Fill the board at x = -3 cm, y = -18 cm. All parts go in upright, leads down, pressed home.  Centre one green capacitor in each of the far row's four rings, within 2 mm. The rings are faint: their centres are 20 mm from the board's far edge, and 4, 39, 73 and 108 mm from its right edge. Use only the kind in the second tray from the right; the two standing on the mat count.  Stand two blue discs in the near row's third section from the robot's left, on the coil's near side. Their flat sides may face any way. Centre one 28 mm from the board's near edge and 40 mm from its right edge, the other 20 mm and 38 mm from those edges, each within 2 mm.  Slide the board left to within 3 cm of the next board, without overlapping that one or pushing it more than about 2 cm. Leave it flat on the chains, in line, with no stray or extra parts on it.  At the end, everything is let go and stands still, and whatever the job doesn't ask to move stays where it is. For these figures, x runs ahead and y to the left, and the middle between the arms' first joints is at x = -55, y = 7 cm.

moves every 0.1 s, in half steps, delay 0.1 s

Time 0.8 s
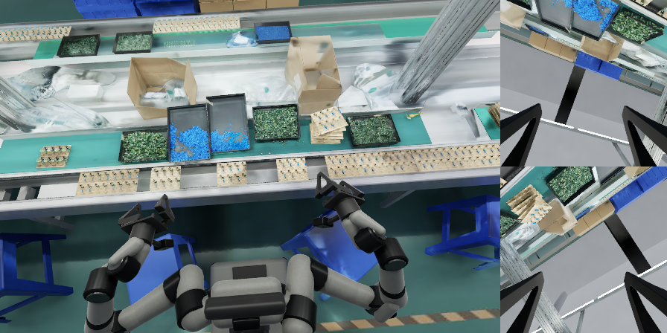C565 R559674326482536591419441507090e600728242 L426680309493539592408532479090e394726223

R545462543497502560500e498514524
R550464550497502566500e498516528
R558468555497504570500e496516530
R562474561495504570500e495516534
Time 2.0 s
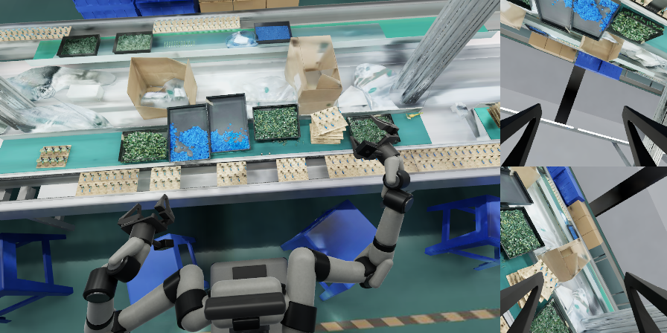C565 R588680375457513589552422536090e595735266 L426680309493539592408532479090e394726223

R457576597464502551500e476496558
R435582589463500543500e474492558
R418586578459500537500e472488556
R405588565458500529500e472484554
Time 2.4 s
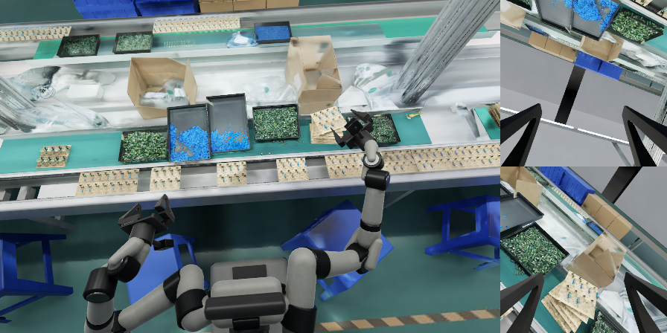C565 R579698392454523586571452551090e591734275 L426680309493539592408532479090e394726223

R390588550456498521500e470482552
R383586533457496515500e468480550
R384582519459496509500e468478546
R387578506460496501500e469476542
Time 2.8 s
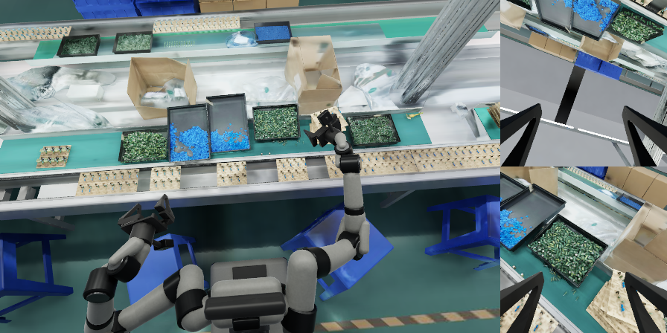C565 R555722402449546573576483563090e584730286 L426680309493539592408532479090e394726223

R390574492462496495500e469476540
R399564482467496491500e469476536
R414558475469496488500e472476532
R426552470471496486500e472476528
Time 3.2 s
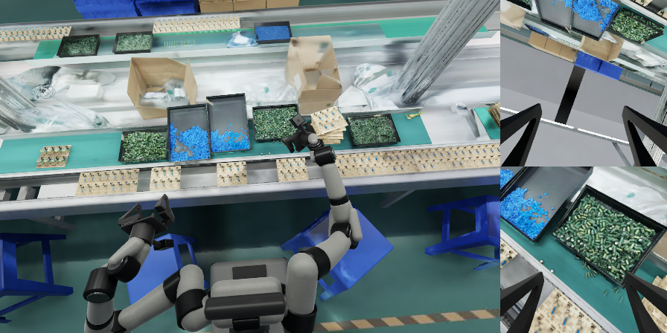C565 R535739399452567557574496567090e578726293 L426680309493539592408532479090e394726223

R438544469475496486500e476478524
R452536470481498485500e479480518
R464528473485498487500e483482515
R468520476487498489500e485486513
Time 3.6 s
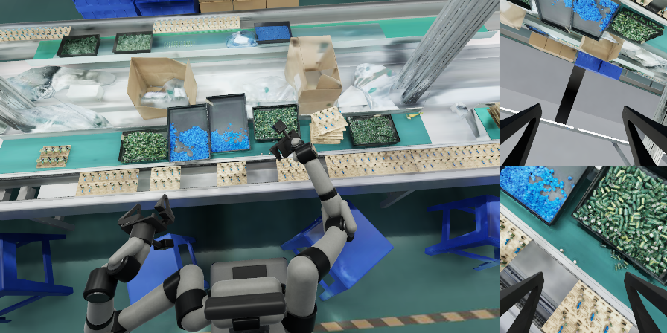C565 R526747393458578546573499569090e575723297 L426680309493539592408532479090e394726223

R479512482491498491500e487488509
R485504489494498496500e492494505
R492500495e498496502
R496498500
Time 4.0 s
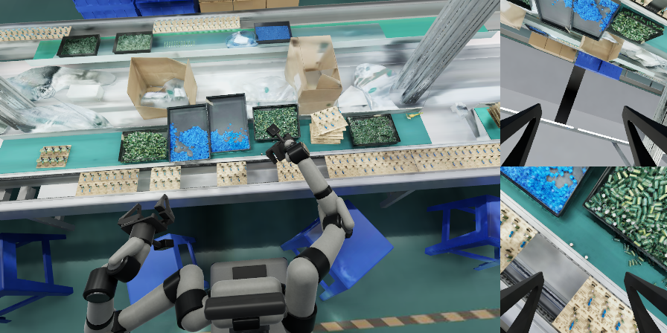C565 R523750390462583541572499569090e573721298 L426680309493539592408532479090e394726223

R494498500
R496496500
R494496498
R494498498
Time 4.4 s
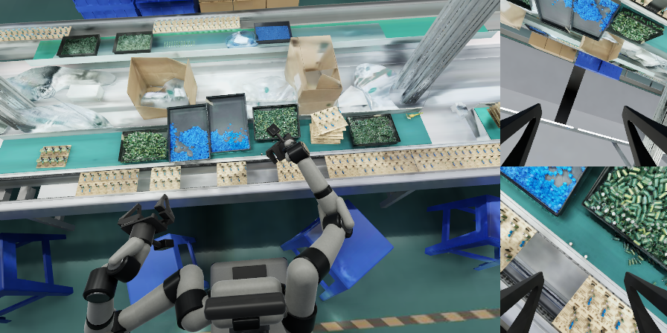C565 R523750390462583540572499569090e573720298 L426680309493539592408532479090e394726223

R494498498
R496498500
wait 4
R496514504504498502460
R494528506506496504460
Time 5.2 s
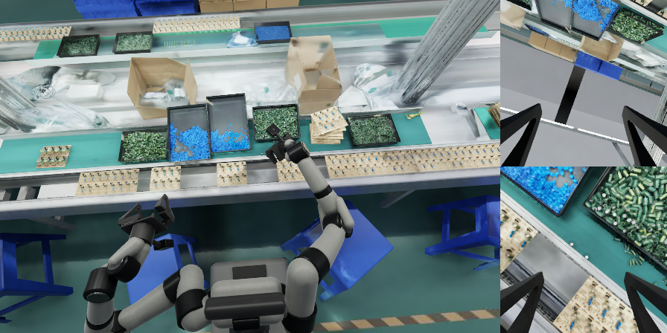C565 R523750390462583541572499570076e572722298 L426680309493539592408532479090e394726223

R491548513507496509460
R488562521509496511465
R492556521508498507481
R497554518502502502494
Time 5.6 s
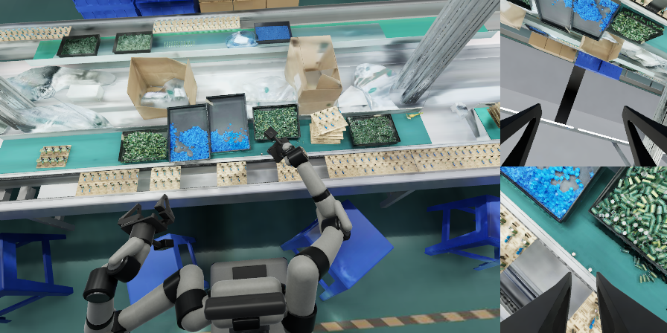C565 R519758393455578543569499573023e572726297 L426680309493539592408532479090e394726223

R501540514
R495530510
R500526506
R504522506
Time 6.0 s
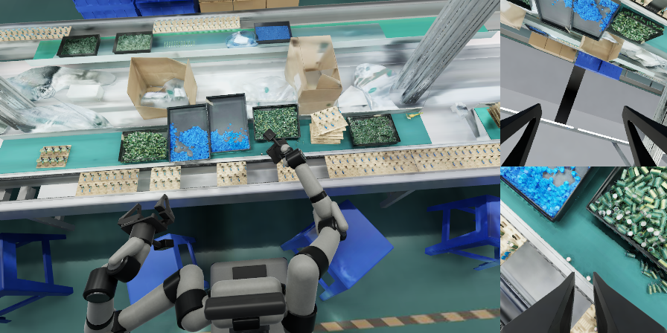C565 R518764395455578544569499572020e570730297 L426680309493539592408532479090e394726223

R506516504
R506512502
R506508500
R506508500
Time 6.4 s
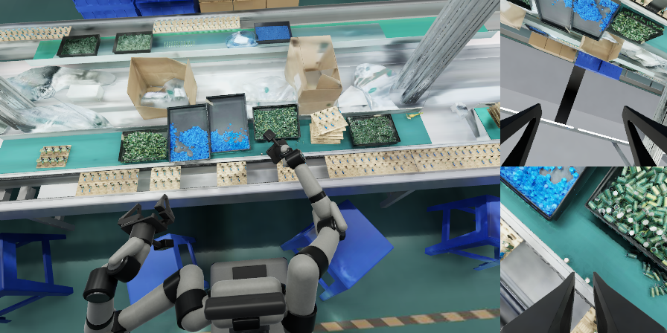C565 R518765395455578544569499572020e570730297 L426680309493539592408532479090e394726223

R506508500
R504504502
R504502502
hold
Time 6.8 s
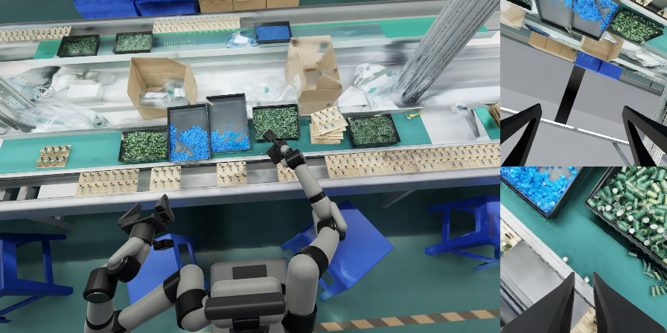C565 R518766396455578544569499572020e570731297 L426680309493539592408532479090e394726223

hold
hold
R500504504
R502508506
R500512504
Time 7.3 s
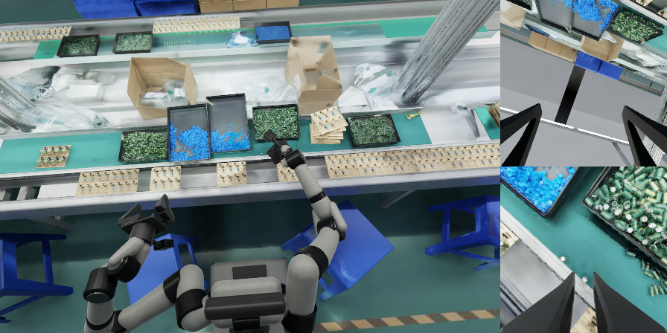C565 R519767396456578544570499572020e570731297 L426680309493539592408532479090e394726223

R496512500
R496516498
R498514498
R498508498
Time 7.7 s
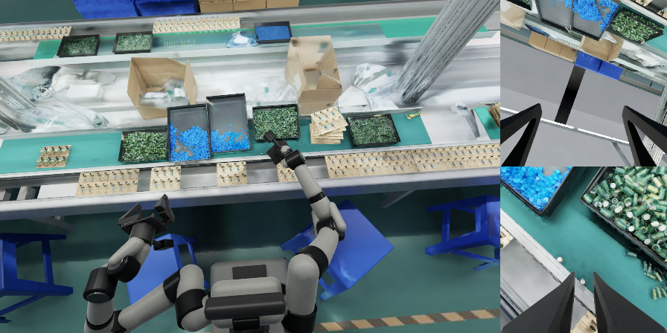C565 R519769397455578544570499572020e569731297 L426680309493539592408532479090e394726223

hold
hold
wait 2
R498500500500498500487
R498500500500498500487
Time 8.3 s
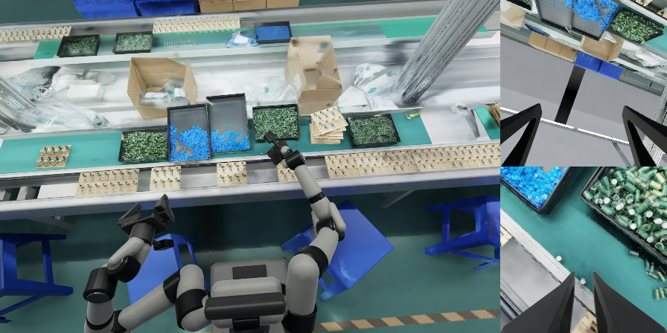C565 R519770396455578544570499572017e569732297 L426680309493539592408532479090e394726223

R500500500500500500493
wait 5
R500492500
R500484500
R500470500
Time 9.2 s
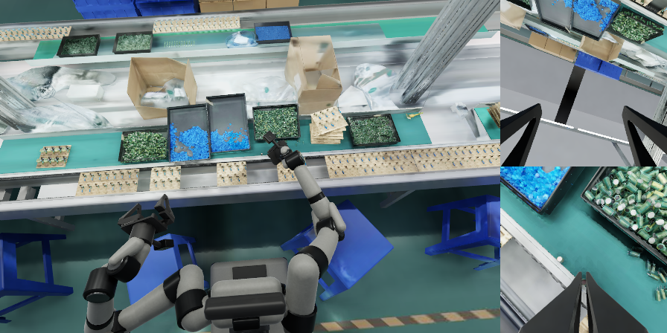C565 R519770396456578544569499572005e569731297 L426680309493539592408532479090e394726223

R500456500
R514448497502492502500
R535448493502486502500
R586464482502476498500
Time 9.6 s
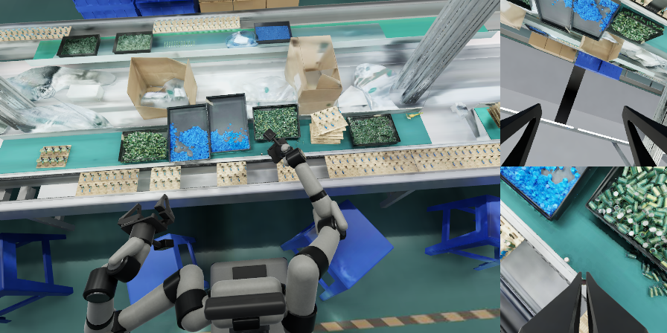C565 R520764395453578542567501574005e571728297 L426680309493539592408532479090e394726223

R610470472502466498500
R631482468502464496500
R631492470500464496500
R620504475500468496500
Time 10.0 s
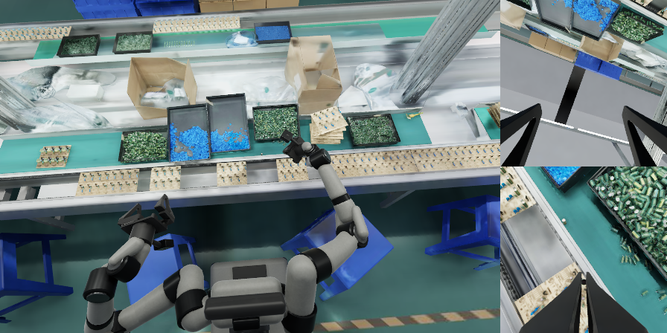C565 R541758390443577528543499590005e584718289 L426680309493539592408532479090e394726223

R608512478498474498500
R577524484498478498500
R561532493498482498500
R532534500500490500500
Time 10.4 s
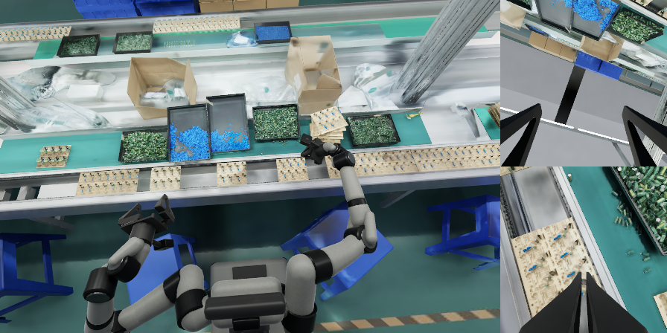C565 R559761387441578518528499596005e587716287 L426680309493539592408532479090e394726223

R508530505
R494524504
R496516506
R502508504
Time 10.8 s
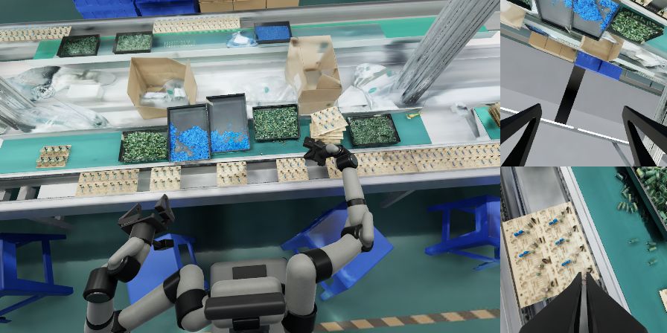C565 R560766387440578517527499596005e586718288 L426680309493539592408532479090e394726223

hold
hold
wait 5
R502506500
R506512498
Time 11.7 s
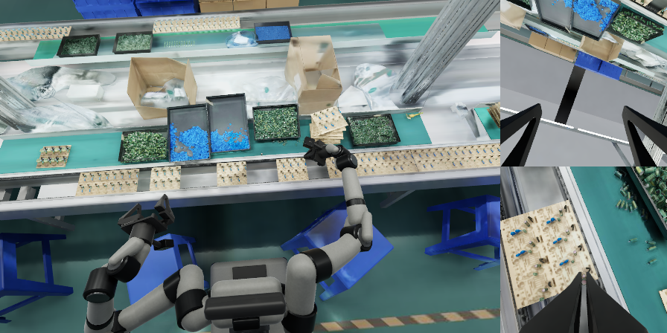C565 R560766388440578518527499596005e586719288 L426680309493539592408532479090e394726223

R506516498
R504512500
R500510500
R500510500
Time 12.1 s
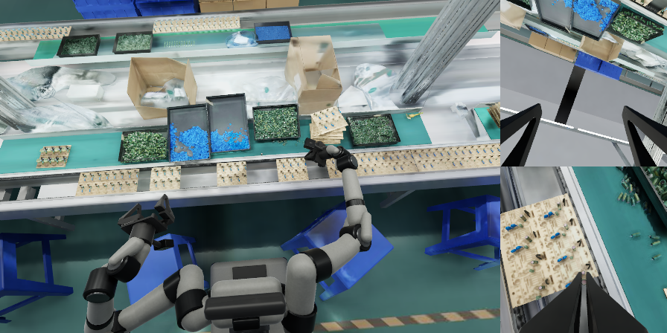C565 R561769388440578517527499596005e585720288 L426680309493539592408532479090e394726223

R500514500
R500518500
R500512500
R500514498
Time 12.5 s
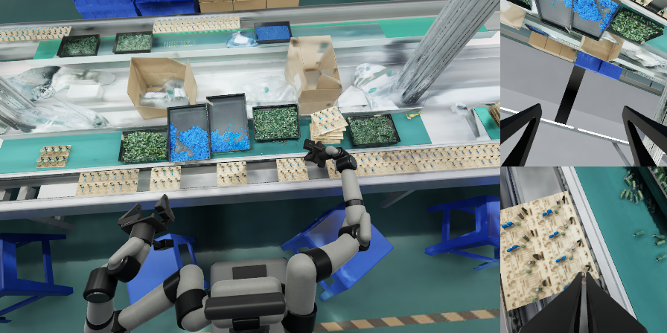C565 R561771388439578517526499596005e585721288 L426680309493539592408532479090e394726223

R500516496
R500518494e502496498
R499520492e502496498
R499514492
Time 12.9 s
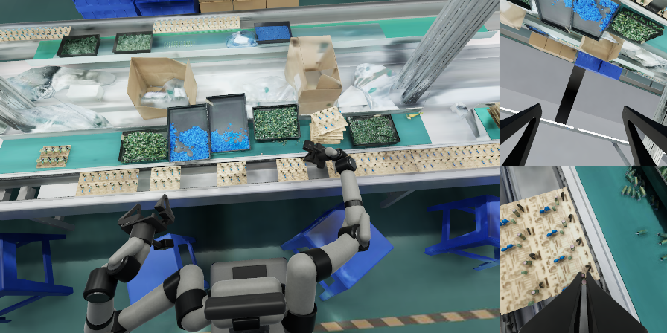C565 R560773388439577518526498596005e585721288 L426680309493539592408532479090e394726223

R505512492
R505512492
R503512492
R503512492
R505512492
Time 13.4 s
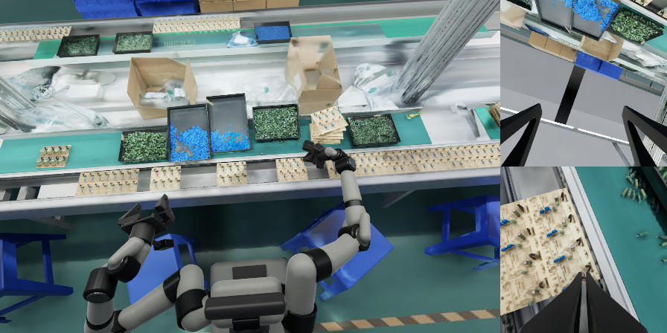C565 R560773388439577519527498596005e585721288 L426680309493539592408532479090e394726223

R500500500500500500500
R500500500
hold
hold
R500502500500500500516
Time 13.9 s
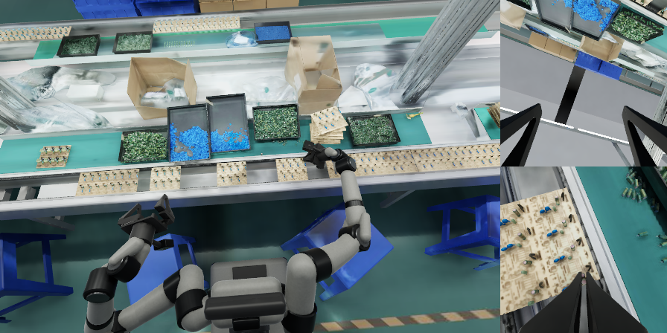C565 R560773388439577519526498596005e585721288 L426680309493539592408532479090e394726223

R500502500500500500516
R500500500500500500511
hold
hold
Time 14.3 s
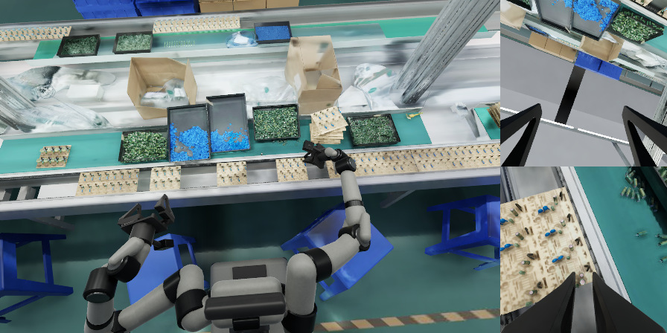C565 R560773388439577519527497596019e585721288 L426680309493539592408532479090e394726223

hold
R500494498
R500490498
R500478498
R502468498
R488458501500504500500
R469448508502508500500
R429442515504518498500
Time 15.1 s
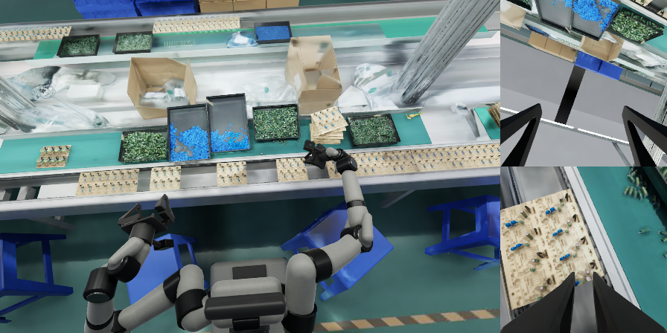C565 R559770386439577518529501596020e586719287 L426680309493539592408532479090e394726223

R402448517504528498500
R374456517504530500500
R368464518502532500500
R366472518502530500500
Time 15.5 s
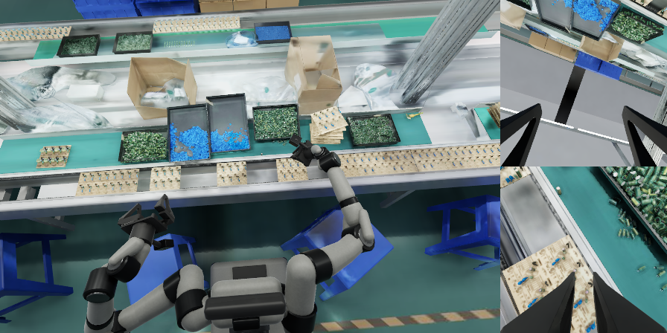C565 R542764389446578530548500587020e585718288 L426680309493539592408532479090e394726223

R368474516504526502500
R389482516504524502500
R399490514502520502500
R421498516504514502500
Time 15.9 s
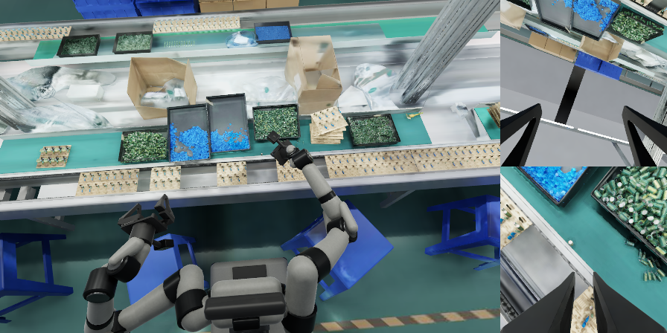C565 R520762392453579540564500577020e575724295 L426680309493539592408532479090e394726223

R435508515504512502500
R469520514500508500500
R487520515
R495510514
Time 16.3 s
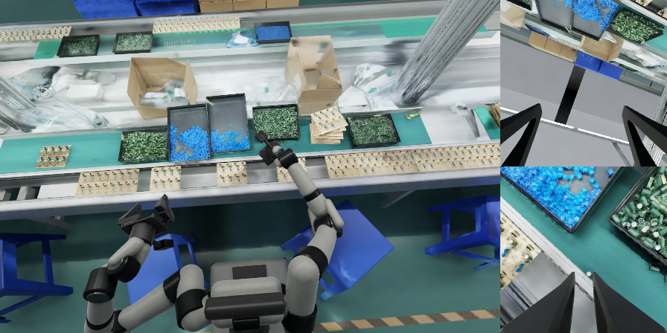C565 R510766394456579542569500572020e566729299 L426680309493539592408532479090e394726223

R493506510
R490496505
R494494504
R496492504
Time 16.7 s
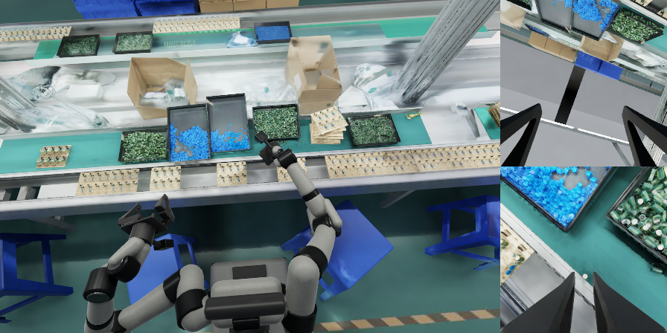C565 R510768395456579543569500572020e566730299 L426680309493539592408532479090e394726223

R496492504
R496492504
R496492504
R496492504
R498494504
R500494504
R500496502
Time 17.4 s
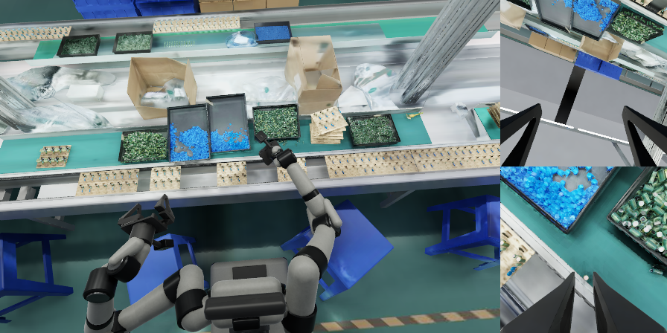C565 R509767395456579543569500572020e565730299 L426680309493539592408532479090e394726223

hold
R500502504
R499506508
R502512506
R500514502
R498514498
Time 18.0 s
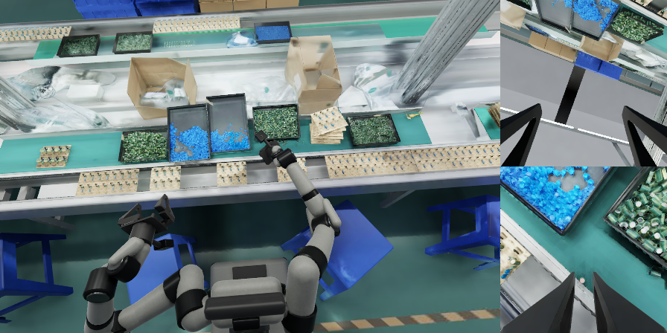C565 R510768396456578544570499572020e565730300 L426680309493539592408532479090e394726223

R500512498
R500508498
R500508498
R500508498
R502508498
R502508496
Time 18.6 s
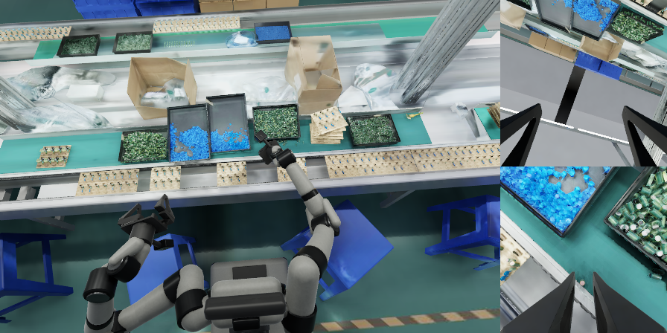C565 R509769396456578544569499572020e565730300 L426680309493539592408532479090e394726223

R500506498
R500504498
hold
hold
